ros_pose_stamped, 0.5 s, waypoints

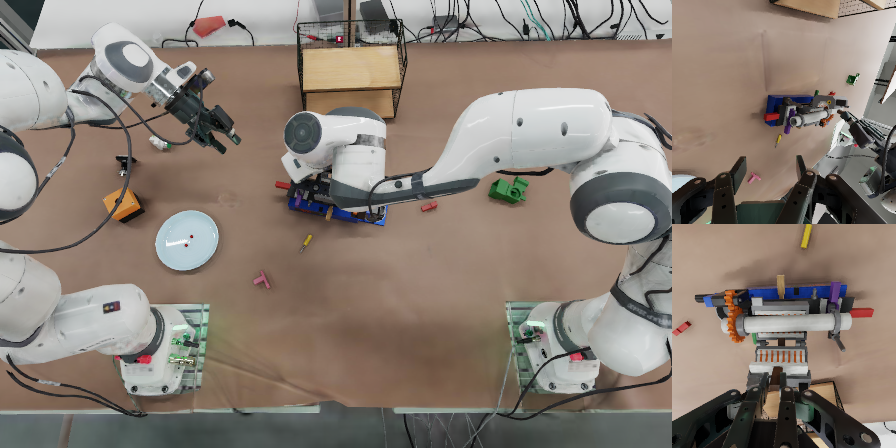R 416 47 203, 35 -12 -93, 27 96 -3, 15. L 458 323 219, -38 -60 -70, 1 -76 65, 60. Camera -57 34 1055, 33 2 -94, -1 -100 -2
right_pose: {position: {x: 0.4156, y: 0.0470, z: 0.2034}, orientation: {x: 0.129, y: 0.973, z: -0.039, w: 0.186}}
right_gripper: {position: 0.0146}
left_pose: {position: {x: 0.4582, y: 0.3231, z: 0.2191}, orientation: {x: 0.920, y: -0.061, z: -0.185, w: 0.340}}
left_gripper: {position: 0.0602}

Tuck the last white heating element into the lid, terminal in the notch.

right_pose: {position: {x: 0.4230, y: 0.0447, z: 0.2022}, orientation: {x: 0.130, y: 0.983, z: -0.035, w: 0.125}}
right_gripper: {position: 0.0000}
left_pose: {position: {x: 0.4583, y: 0.3230, z: 0.2191}, orientation: {x: 0.920, y: -0.061, z: -0.185, w: 0.340}}
left_gripper: {position: 0.0599}
